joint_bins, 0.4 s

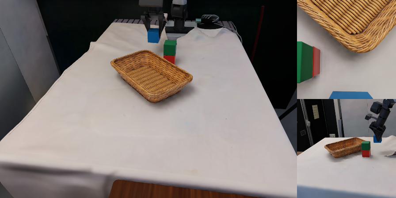R joints -22 84 57 -37 -7 -15, 289 -104 96, 45 -4 -89, -9 -100 0, 44. Camera 1209 17 453, -77 -14 -62, -15 99 -3

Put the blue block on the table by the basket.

127 137 119 145 128 127 103
